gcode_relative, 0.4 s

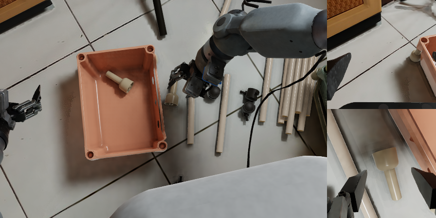R 374 -69 57, -14 46 -88, 54 78 32, 62. L 430 321 253, 79 -24 -57, -30 -95 -2, 101. Camera 108 32 1209, 19 -4 -98, -21 -98 0

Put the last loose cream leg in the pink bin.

T1 G91 G1 X-4.8 Y13.1 Z-23.2 A-0.2 B-3.1 C5.4 S57.2
